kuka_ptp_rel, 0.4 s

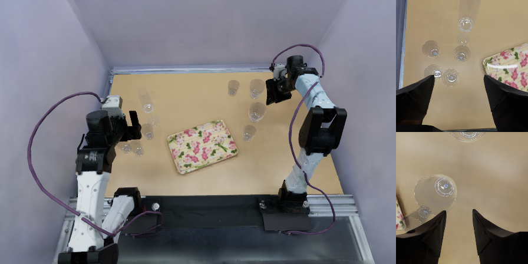R joints -5 112 98 -51 -15 -17, 442 -304 137, 40 23 -89, 29 -95 -11, 42. L joints 1 42 55 -43 3 -1, 246 301 263, 85 -4 -52, -1 -100 5, 82. Camera -160 35 948, 48 1 -88, -1 -100 -1

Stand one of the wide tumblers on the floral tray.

R: PTP_REL {A1 1.46, A2 1.11, A3 -6.71, A4 9.78, A5 0.88, A6 1.89}
R: GRIP(41.7)
L: PTP_REL {A1 0.18, A2 0.28, A3 0.28, A4 -0.29, A5 0.22, A6 -0.07}
L: GRIP(82.1)
